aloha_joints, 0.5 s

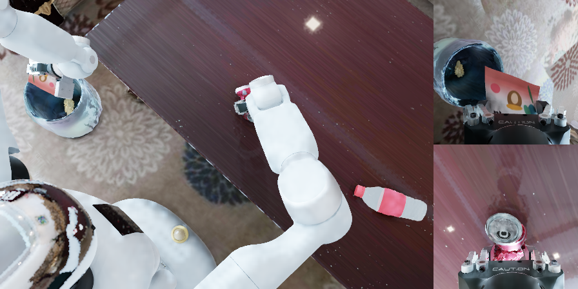R joints -147 -86 75 67 -77 29 7, 559 75 516, 16 30 -94, -89 46 0, 51. L joints -40 -32 138 -93 20 4 57, 199 609 477, -29 58 -76, -58 53 62, 75. Camera 177 -161 1765, 18 17 -97, 69 -72 0
[-0.704, -0.565, 2.401, -1.629, 0.343, 0.066, 0.987, 0.74, -2.572, -1.498, 1.310, 1.167, -1.348, 0.512, 0.115, 0.50]

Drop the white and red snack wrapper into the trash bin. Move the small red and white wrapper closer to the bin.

[-0.205, -0.701, 2.206, -1.201, 0.272, 0.030, 0.790, 0.44, -2.612, -1.488, 1.355, 1.148, -1.393, 0.532, 0.106, 0.26]
